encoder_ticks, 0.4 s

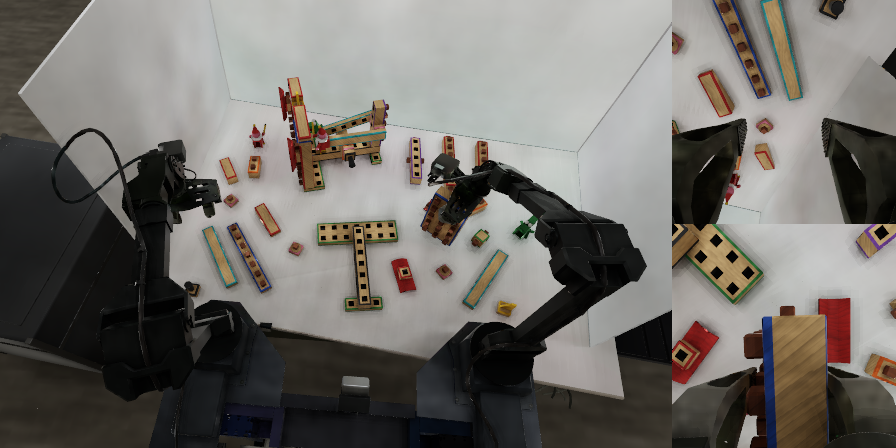R joints 3 1 34 19 45 -62, 347 -216 147, 16 23 -96, 79 -61 -1, 43. L joints 18 -29 40 -1 70 0, 225 362 256, 15 5 -99, -30 95 1, 55. Camera -197 31 996, 50 3 -87, 7 -100 1
2080,2063,2429,2260,2559,1345,43,2253,1718,2504,2040,2839,2052,55

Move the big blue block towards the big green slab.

2083,2084,2442,2271,2539,1332,0,2256,1727,2504,2040,2841,2055,55
